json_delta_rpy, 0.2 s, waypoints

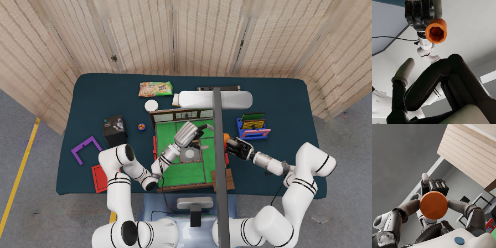R 371 -155 250, 22 82 53, 66 27 -70, 42, tips 13 91 126, 4 129 152, -8 77 94, -25 82 77, -43 75 77. L 357 -73 295, -25 -96 -13, 76 -28 59, 65, tips 25 84 131, 44 139 145, 34 76 79, 51 74 70, 61 80 51. Camera 15 45 1238, 40 -2 -92, -3 -100 1

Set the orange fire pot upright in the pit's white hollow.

{"right": {"position": {"x": -12.0, "y": 30.2, "z": 17.5}, "rotation": {"roll": 9.4, "pitch": 0.7, "yaw": 0.1}, "grip": 0.00, "thumb": {"thumb_x": 0.0, "thumb_y": 0.0, "thumb_z": 0.1}, "index": {"index_x": 0.0, "index_y": -0.1, "index_z": 0.0}, "little": {"little_x": 0.0, "little_y": 0.0, "little_z": -0.1}}, "left": {"rotation": {"roll": 0.0, "pitch": -0.1, "yaw": 0.0}, "grip": 0.64, "middle": {"middle_x": -0.1, "middle_y": 0.0, "middle_z": -0.2}}}
